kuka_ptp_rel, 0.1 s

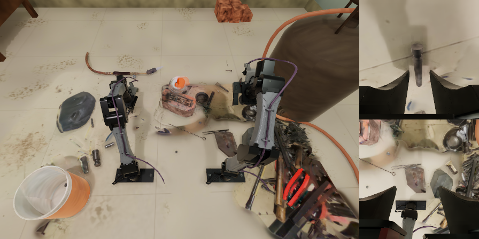R joints -11 85 111 -87 -6 -11, 276 -296 309, 50 0 -86, 2 -100 1, 87. L joints 12 129 103 -56 4 28, 426 344 14, 15 -4 -99, -28 -96 0, 41. Camera -193 19 944, 51 -1 -86, 0 -100 2

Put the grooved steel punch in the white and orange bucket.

L: PTP_REL {A1 0.00, A2 -0.23, A3 -0.47, A4 0.56, A5 0.34, A6 -0.21}
L: GRIP(0.0)
